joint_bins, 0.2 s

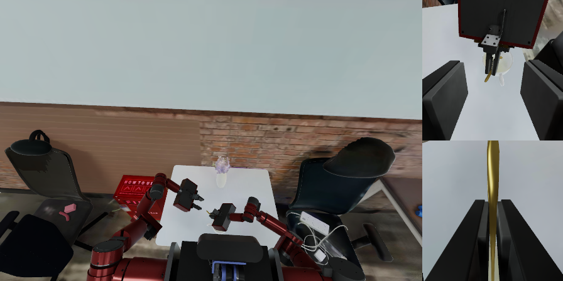R joints 138 -99 28 78 -139 62 3, 335 43 130, 26 66 -71, 91 -42 -6, 5. L joints -125 -92 127 -118 -61 104 23, 344 117 281, -12 -70 -71, -99 17 0, 41. Camera -52 46 1213, 69 2 -72, 5 -100 1

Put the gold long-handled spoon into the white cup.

127 128 127 126 128 126 127 0 128 128 128 128 128 128 128 132
